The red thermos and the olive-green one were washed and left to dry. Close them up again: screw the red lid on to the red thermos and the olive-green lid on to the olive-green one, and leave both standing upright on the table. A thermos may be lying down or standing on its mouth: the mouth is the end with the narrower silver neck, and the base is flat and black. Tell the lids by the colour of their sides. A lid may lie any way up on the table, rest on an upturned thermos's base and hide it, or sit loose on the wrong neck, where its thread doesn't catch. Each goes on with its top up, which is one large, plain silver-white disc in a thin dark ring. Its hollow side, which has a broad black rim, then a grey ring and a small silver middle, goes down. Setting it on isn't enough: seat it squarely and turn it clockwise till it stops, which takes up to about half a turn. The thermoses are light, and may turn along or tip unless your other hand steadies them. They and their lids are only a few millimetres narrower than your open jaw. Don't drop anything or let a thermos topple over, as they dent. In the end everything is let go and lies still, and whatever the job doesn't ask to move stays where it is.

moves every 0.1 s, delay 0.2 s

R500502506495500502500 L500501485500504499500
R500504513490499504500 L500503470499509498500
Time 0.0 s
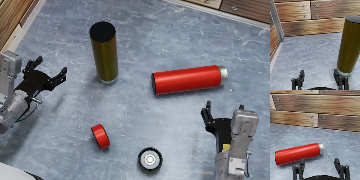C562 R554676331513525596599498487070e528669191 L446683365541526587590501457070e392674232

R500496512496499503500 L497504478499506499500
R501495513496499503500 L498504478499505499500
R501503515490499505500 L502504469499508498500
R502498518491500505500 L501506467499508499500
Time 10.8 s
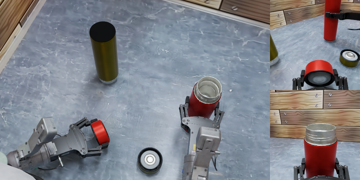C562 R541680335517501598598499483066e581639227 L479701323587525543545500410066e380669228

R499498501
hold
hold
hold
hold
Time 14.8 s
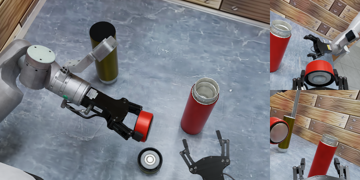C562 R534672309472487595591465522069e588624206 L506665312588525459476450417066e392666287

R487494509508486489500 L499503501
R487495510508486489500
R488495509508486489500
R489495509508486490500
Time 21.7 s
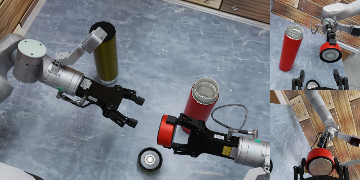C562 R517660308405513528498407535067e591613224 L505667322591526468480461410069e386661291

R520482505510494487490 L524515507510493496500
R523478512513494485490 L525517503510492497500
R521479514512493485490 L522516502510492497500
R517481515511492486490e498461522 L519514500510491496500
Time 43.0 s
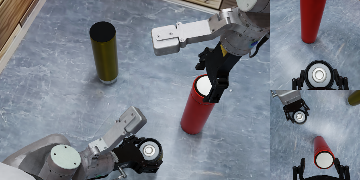C562 R534646328479598500488498599070e570567254 L511694308573560533554480418068e392676261

R480499485502497520500 L489471509494498484490
R479503488503497520500 L489471508494497484490
R479505490504498519500e514516487 L488471508493497483490
R480508491504498519500e512517489 L488472507493498483490
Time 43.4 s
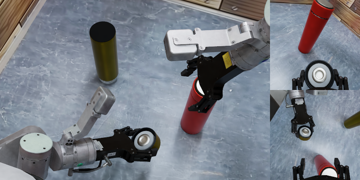C562 R524644322448586502486489598070e579574246 L507679311586541530547456423068e382673258

R482511492504498519500 L488473509493498484490
R484513494504498519500 L488473508493498484490
R484512496505498519500 L487472509493497484490
R485512498506499519500 L486473509493497484490
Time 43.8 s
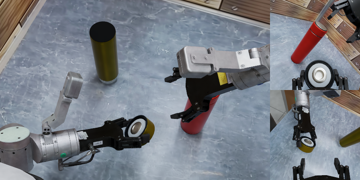C562 R516646320429570505486479597070e584581243 L504668313593523528536440429068e377671254

R486512498507500518500 L486473510493497483490
R488511498506501517500 L487476510494498484490
R490510498505501514500 L488482509494498487490
R493508499504502511500 L490487508495498490490
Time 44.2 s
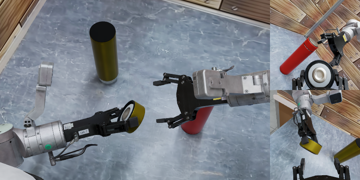C562 R510650320413548510492466594070e587590242 L499656316596502529521426436068e376670248

R493506500505503512500 L491489507495498488490
R492506501506503513500 L492491506495498487490
R494507500504502511500 L494496505495498490490
R494505500504503510500 L495498504495499490490
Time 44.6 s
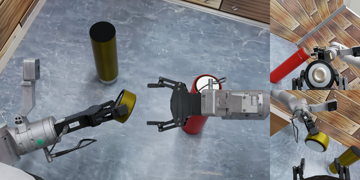C562 R506652320406530516502457590070e588597241 L495649319594487531508419442068e376670244

R493503501505504510500e501520497 L496498504495499489490
R492504499504504511500e501523496 L497500504495498489490
R493502499504506513500 L498500502494498488490
R494502499504506513500 L498500502493499487490
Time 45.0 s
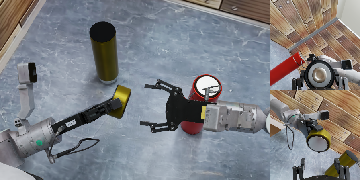C562 R503653320404514522513451586070e588603241 L493647320590474534496415447068e379671241

R496501498502503508500 L499501501496500493490
R498502499 L500503501
hold
hold
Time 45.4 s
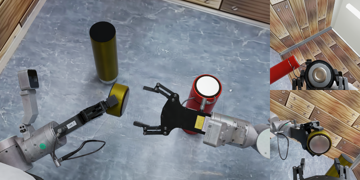C562 R501653320404500529525450583070e588609240 L492646321586465537485413452068e382672238

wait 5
R494498500500501498500
R488496501499501497500
R487494500
R488495501
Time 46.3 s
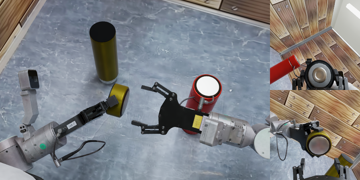C562 R500653320404501530525450583070e588609241 L493647321586465537485413453068e382672238

R488496500
R488495500e500504500
R489494499e500504498
R489495497
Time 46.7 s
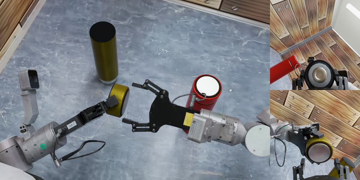C562 R495651321405502530525450583070e588609241 L493647321586465537485413453068e382672238

R492494497
R493493497
R496492497
R497493497
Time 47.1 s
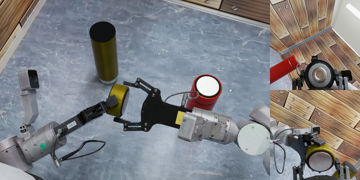C562 R491649320404502529525450583070e588609241 L493647321586465537485413453068e382672238

R499496498
R500498499
R501499500500500499460
R501500500500500499460
